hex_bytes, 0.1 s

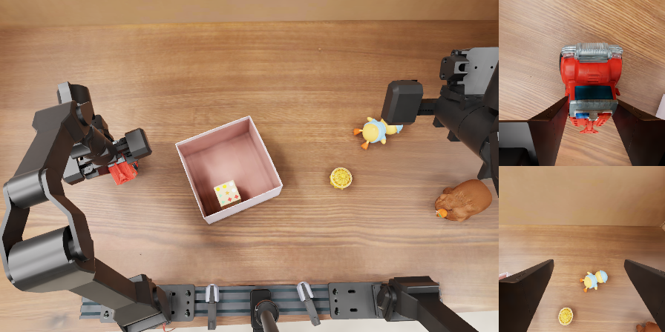R 292 462 287, -2 61 79, 100 0 2, 86. L -306 730 235, 0 100 1, 92 0 39, 44. Camera 787, 0 95 31, 100 0 0

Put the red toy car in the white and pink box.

8008008008008008000007E68437358017F7805C3B
